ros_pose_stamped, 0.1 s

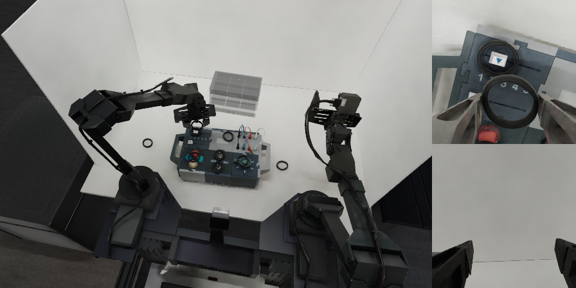R 293 -284 373, 100 4 -3, 4 -100 -6, 67. L 273 146 171, 19 2 -98, 28 -96 3, 44. Camera -340 -30 976, 55 9 -83, 16 -99 0
right_pose: {position: {x: 0.2929, y: -0.2844, z: 0.3734}, orientation: {x: -0.717, y: 0.006, z: -0.696, w: 0.037}}
right_gripper: {position: 0.0672}
left_pose: {position: {x: 0.2734, y: 0.1459, z: 0.1709}, orientation: {x: 0.985, y: 0.144, z: 0.097, w: 0.002}}
left_gripper: {position: 0.0442}

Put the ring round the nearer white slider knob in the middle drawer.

right_pose: {position: {x: 0.2931, y: -0.2844, z: 0.3735}, orientation: {x: -0.716, y: 0.006, z: -0.697, w: 0.037}}
left_pose: {position: {x: 0.3098, y: 0.1269, z: 0.1799}, orientation: {x: 0.983, y: 0.156, z: 0.101, w: 0.000}}
left_gripper: {position: 0.0244}
